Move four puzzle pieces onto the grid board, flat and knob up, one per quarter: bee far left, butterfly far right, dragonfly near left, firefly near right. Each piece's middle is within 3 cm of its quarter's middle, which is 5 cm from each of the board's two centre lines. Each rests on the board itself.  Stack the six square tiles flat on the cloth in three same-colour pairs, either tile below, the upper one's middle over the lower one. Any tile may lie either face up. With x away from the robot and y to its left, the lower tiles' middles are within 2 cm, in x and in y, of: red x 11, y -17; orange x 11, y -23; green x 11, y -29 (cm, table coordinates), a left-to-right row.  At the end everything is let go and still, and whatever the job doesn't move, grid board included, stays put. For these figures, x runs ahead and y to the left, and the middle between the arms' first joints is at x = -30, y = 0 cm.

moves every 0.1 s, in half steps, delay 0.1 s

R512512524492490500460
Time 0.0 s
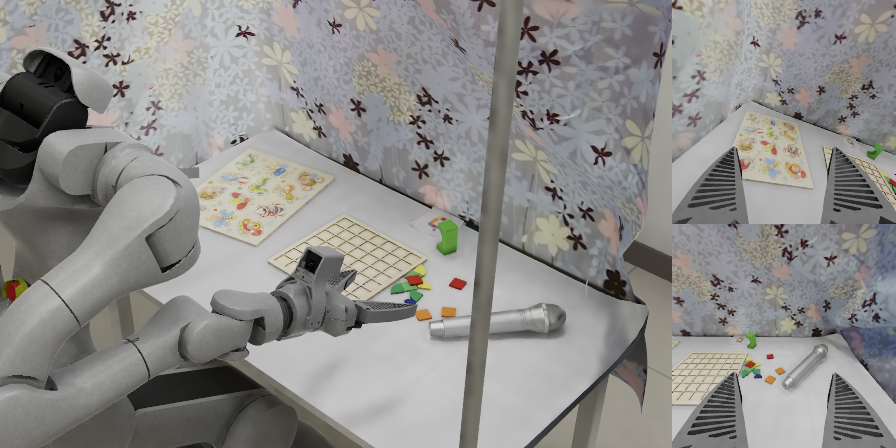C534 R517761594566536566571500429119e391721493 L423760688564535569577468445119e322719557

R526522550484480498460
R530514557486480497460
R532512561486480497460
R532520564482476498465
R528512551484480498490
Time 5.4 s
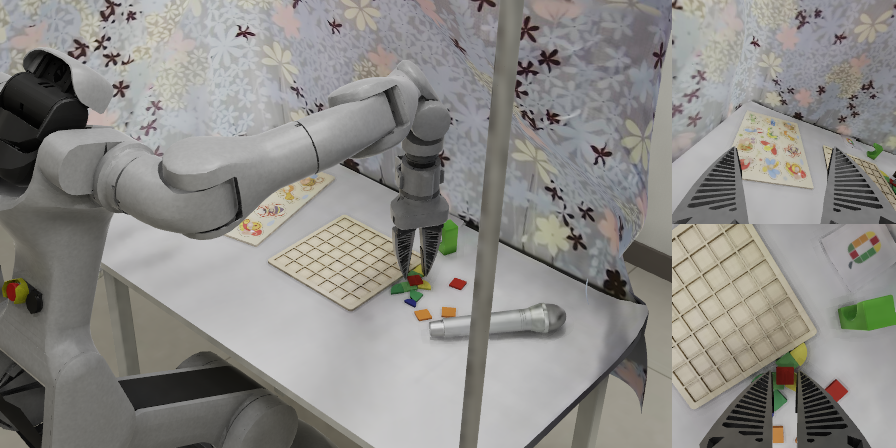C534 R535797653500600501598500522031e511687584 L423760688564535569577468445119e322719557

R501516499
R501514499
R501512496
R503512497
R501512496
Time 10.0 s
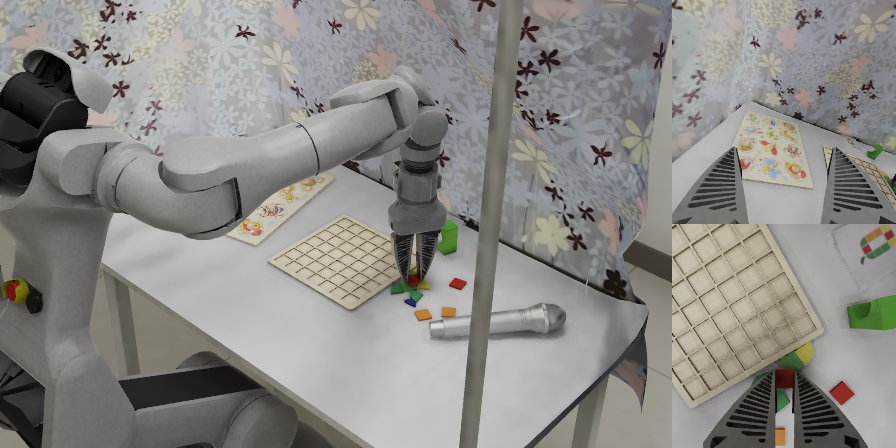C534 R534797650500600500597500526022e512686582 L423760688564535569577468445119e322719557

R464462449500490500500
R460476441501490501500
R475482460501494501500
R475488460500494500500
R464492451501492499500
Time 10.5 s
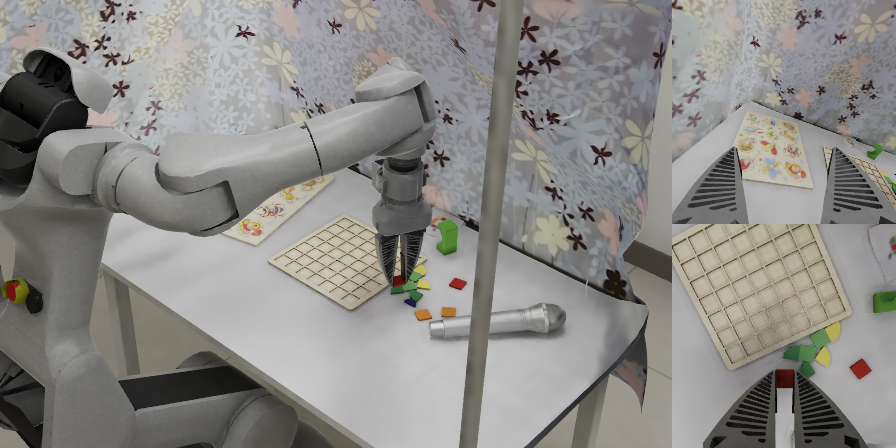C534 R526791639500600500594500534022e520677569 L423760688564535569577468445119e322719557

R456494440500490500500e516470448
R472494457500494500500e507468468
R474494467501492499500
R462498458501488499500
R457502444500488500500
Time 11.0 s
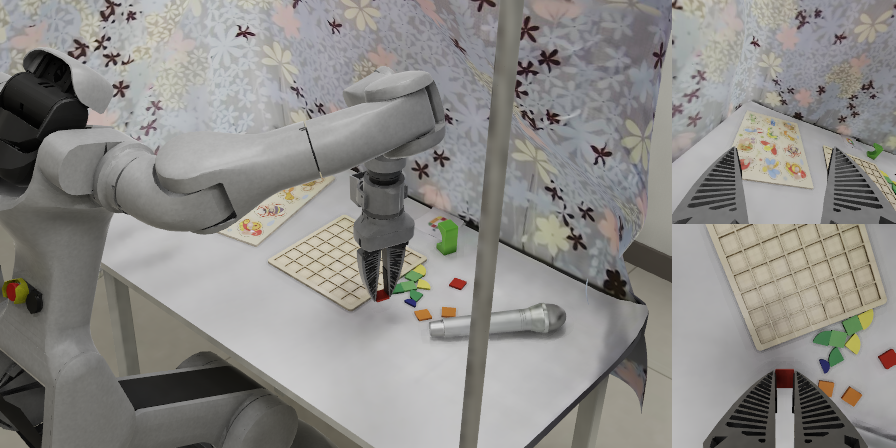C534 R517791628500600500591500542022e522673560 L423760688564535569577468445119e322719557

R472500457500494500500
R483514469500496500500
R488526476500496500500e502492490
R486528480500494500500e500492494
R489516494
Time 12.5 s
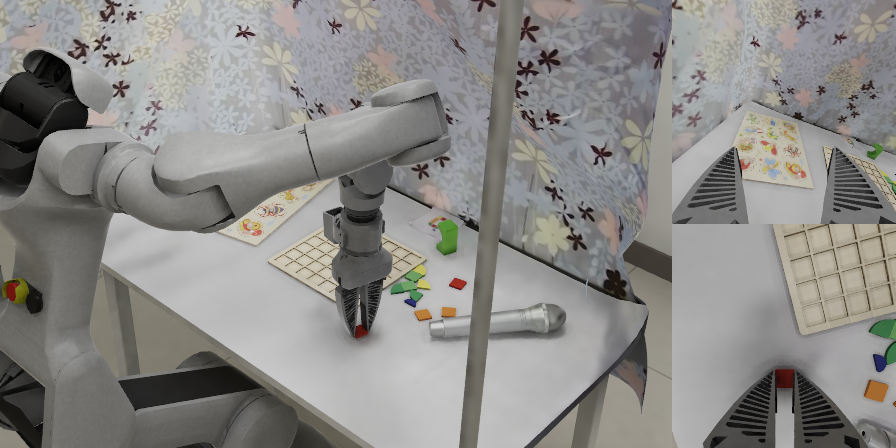C534 R508800616500600500586500550022e524672553 L423760688564535569577468445119e322719557

hold
hold
hold
R501500501500500500514
R501498501500500500511
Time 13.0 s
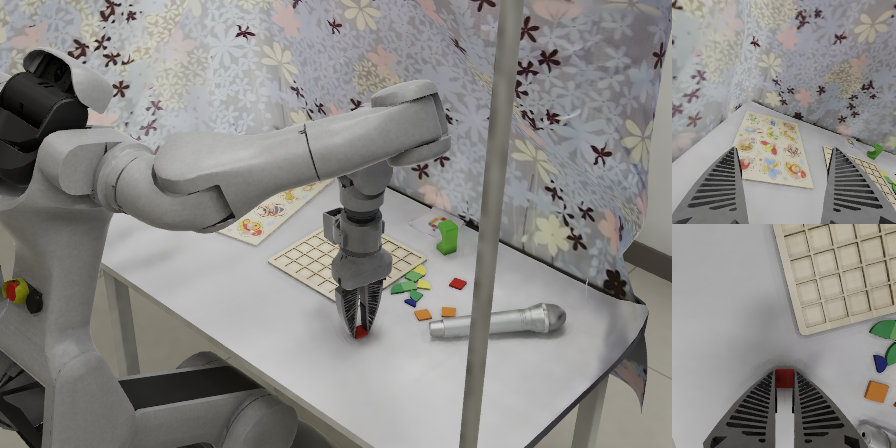C534 R508800616500600500586500550023e524672553 L423760688564535569577468445119e322719557

R500470500500502500507
R497442500500504500500
R511416506500510500500
R525408512500514500500
R548438523501514499500
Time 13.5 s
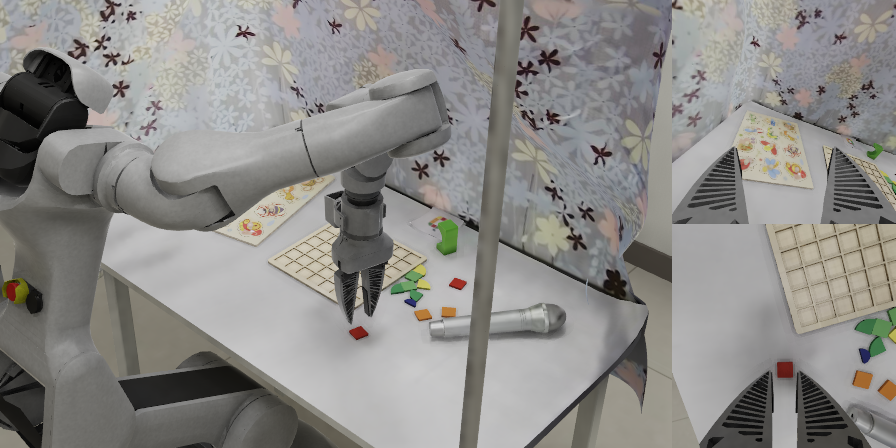C534 R509790616499600500588501547031e523668552 L423760688564535569577468445119e322719557

R565472532501512499500
R563490531500510497500
R560496530500510500500e494492525
R560500530499510501500e494498528
R560496536501510499500
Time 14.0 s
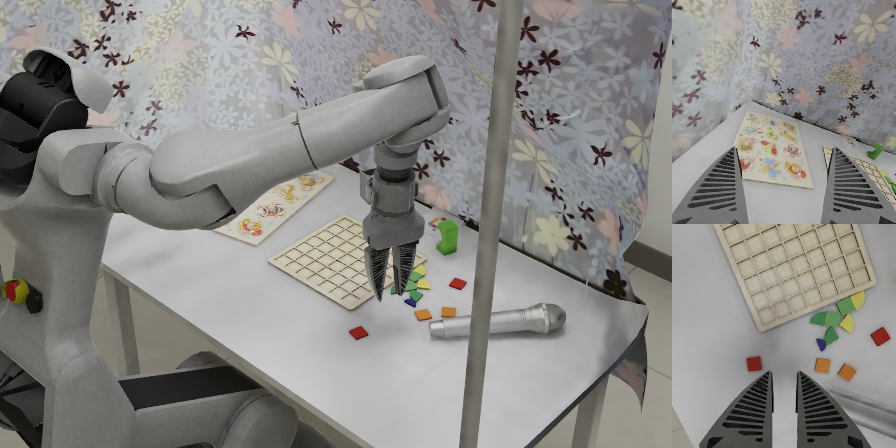C534 R523784623500600500593500537031e523665555 L423760688564535569577468445119e322719557

R558506533501510499500
R555512530500510500500
R552514525499508501500
R527510513
R507520502500504500500
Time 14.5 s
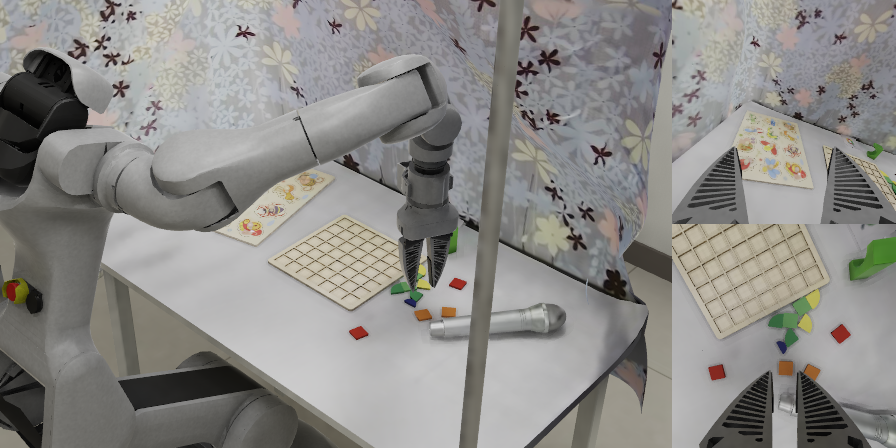C534 R537786630500600500595500530031e522668561 L423760688564535569577468445119e322719557

R497530494
R497530494
R496524496501502501500
R499520499
R494516500500504503500
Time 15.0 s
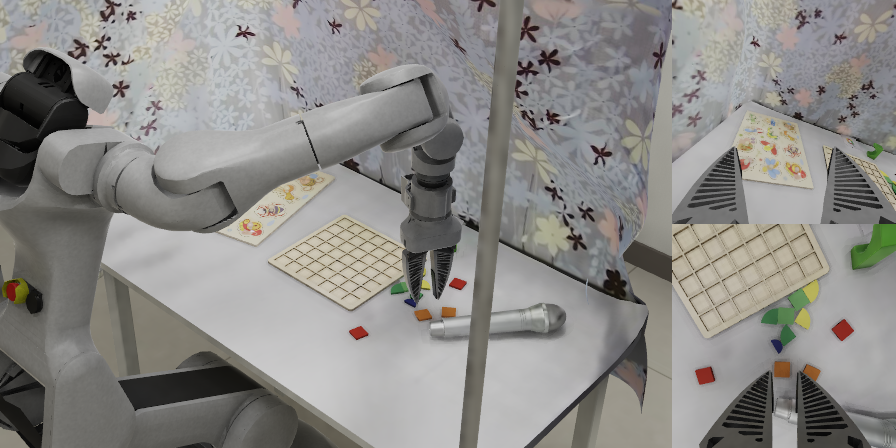C534 R538792628501600500596499528031e522671561 L423760688564535569577468445119e322719557

R496512501
R496510501
R496508501
R496508501
R497508503
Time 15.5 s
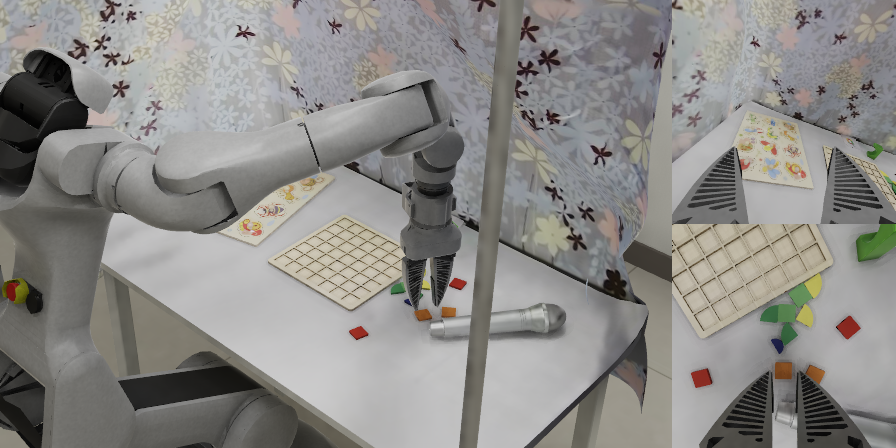C534 R538795628500600500596500527031e522673561 L423760688564535569577468445119e322719557

R497506503
R497502503
R497498503
R497498503
R497498503
R497498503
R497498503
R497498503
hold
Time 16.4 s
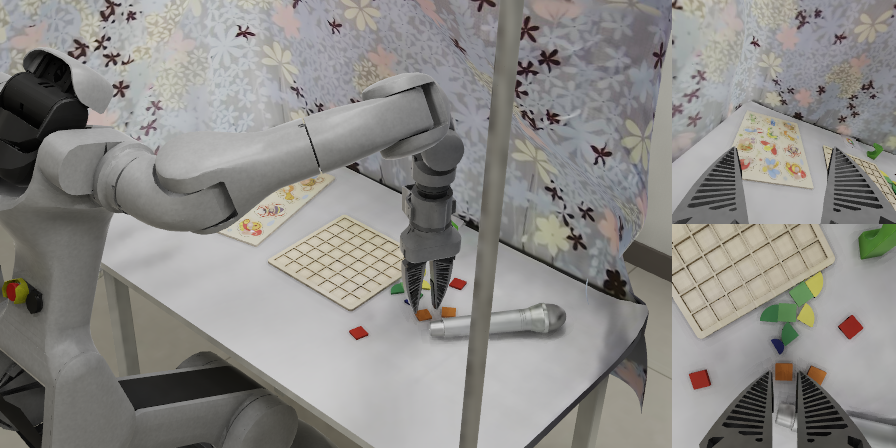C534 R538796627500600500596500527031e522674561 L423760688564535569577468445119e322719557

hold
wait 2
R500506500
R500512500
R500516500
R499516501
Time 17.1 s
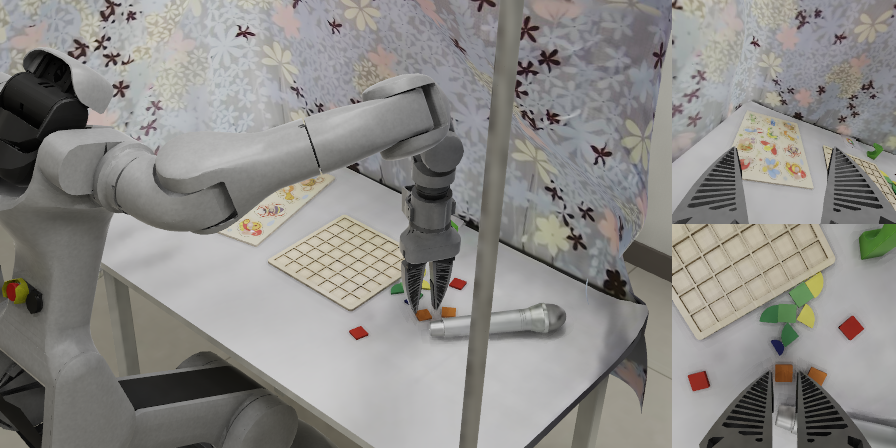C534 R538797628500600500596500527031e522674561 L423760688564535569577468445119e322719557

R499514501
R497514500
R499512501
R499512501
R499508501
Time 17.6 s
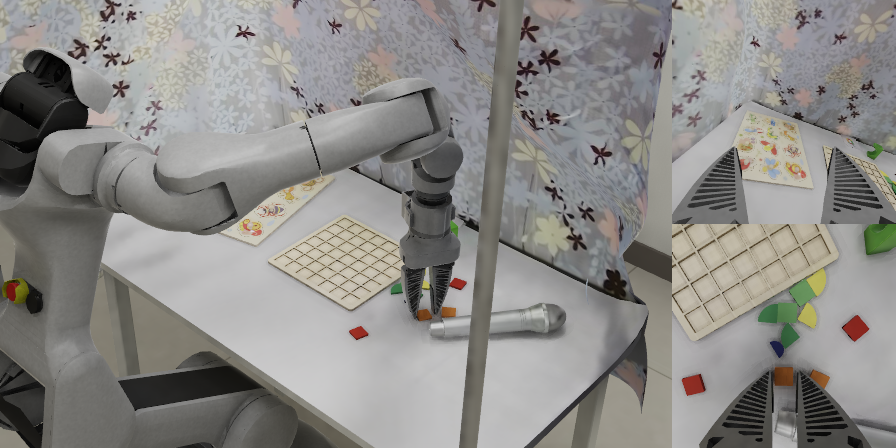C534 R538800628500600500596500527031e522676562 L423760688564535569577468445119e322719557

R499504499
hold
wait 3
R500502500500502500484
R500502500500502500484
R499502499500500500494
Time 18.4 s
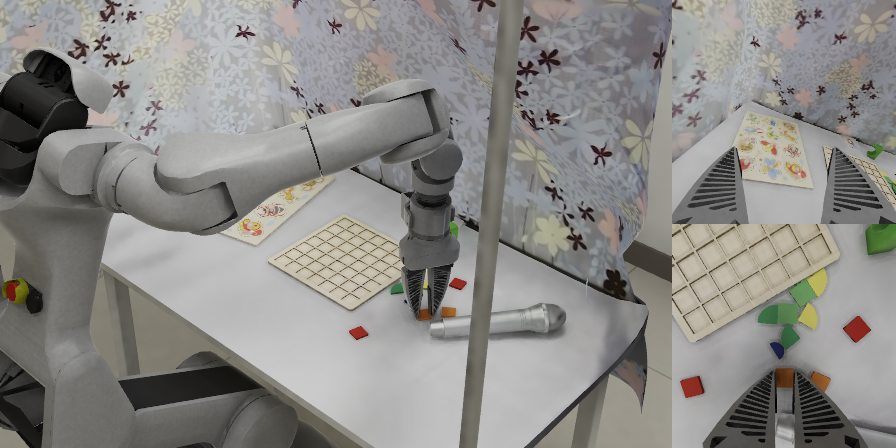C534 R538801628500600500596500527022e522677562 L423760688564535569577468445119e322719557

R500502497500500500495
R500502497500500500494
R500502497499500499494
R501502499499500499505
hold
hold
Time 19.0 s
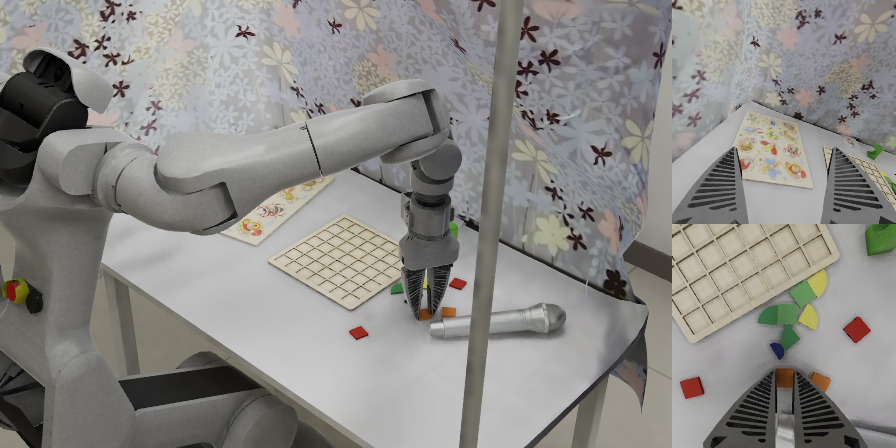C534 R538801628500600501596500527022e522676562 L423760688564535569577468445119e322719557

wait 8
R500472503
R498442507
R491414503
R484402498
R473434473
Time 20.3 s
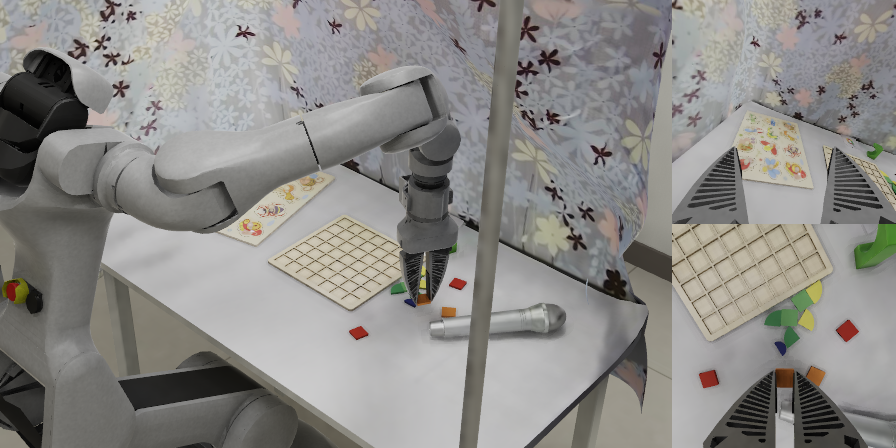C534 R536790628500600500596500527022e522671561 L423760688564535569577468445119e322719557

R464472451
R461492440
R461494440
R460494439
R461494440
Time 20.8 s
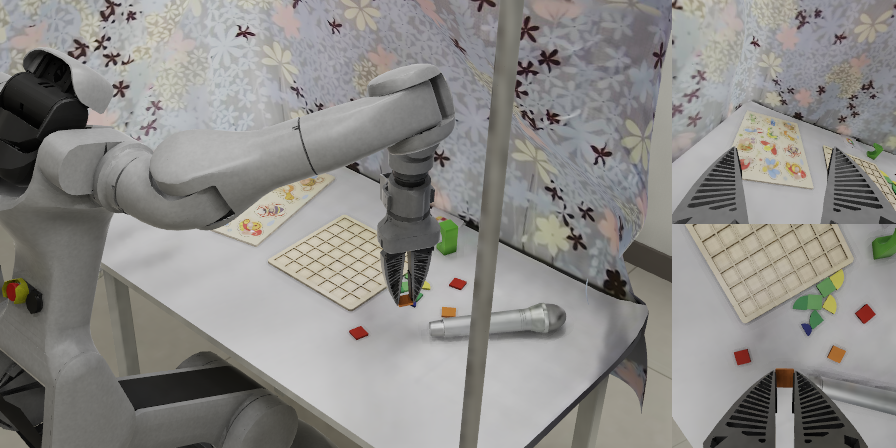C534 R526785617500600500596500527022e523666550 L423760688564535569577468445119e322719557

R465516444
R471532450
R474536459
R483538477e500502492
R493538493e500500503
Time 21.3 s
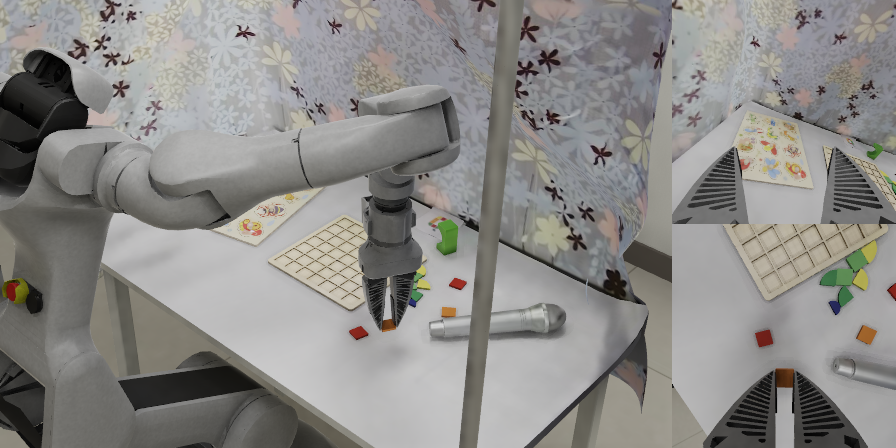C534 R519790606500600500596500526022e524668540 L423760688564535569577468445119e322719557

R500530506
R500526503
R500524497
R503520497
R504516499
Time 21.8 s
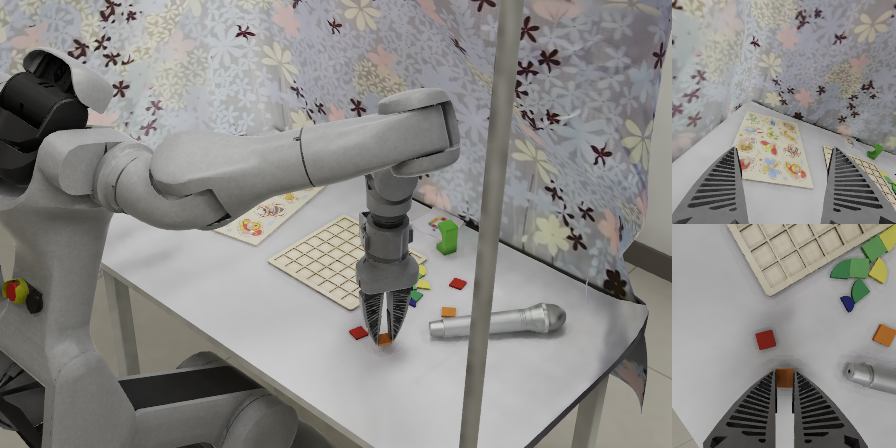C534 R518796606500600500596500526022e524669542 L423760688564535569577468445119e322719557

R503514497
R503514500
R504514499
R504512499
R504510499
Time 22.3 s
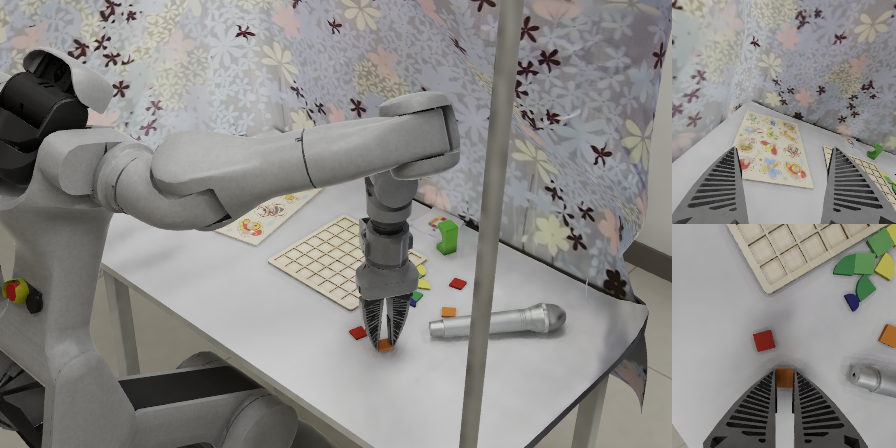C534 R518799606500600500596500526022e525671542 L423760688564535569577468445119e322719557

R503506500
R503504500
R503502500
R501502499
hold
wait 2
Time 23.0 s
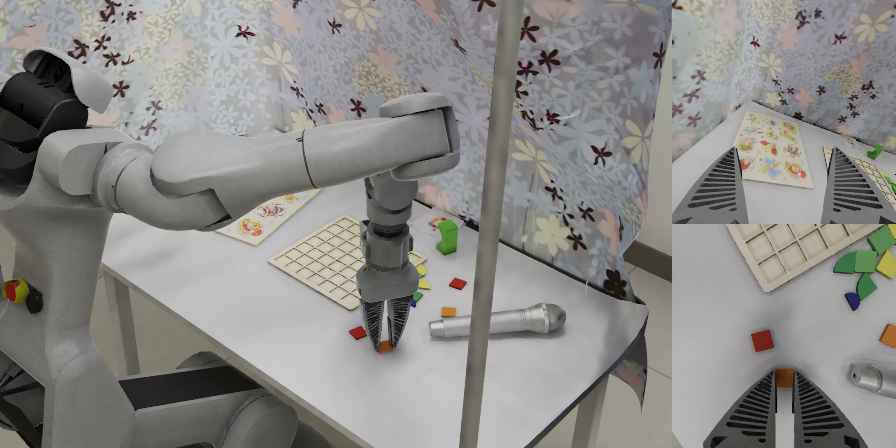C534 R519800606500600500596500526022e525671542 L423760688564535569577468445119e322719557

hold
R500500500500500500514
R500500500500500500511
R501464501500506500507
R504430501500510500500
R532412522501518499500
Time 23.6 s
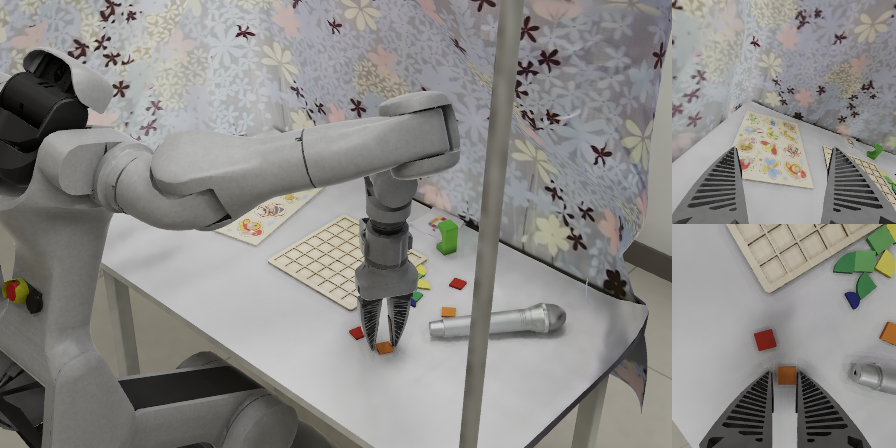C534 R518797605499600500597501524031e524670543 L423760688564535569577468445119e322719557

R555414539501524499500
R564448546501522499500
R562480546499518499500
R557498545497518500500e495496555
R536500529499512501500e494490540
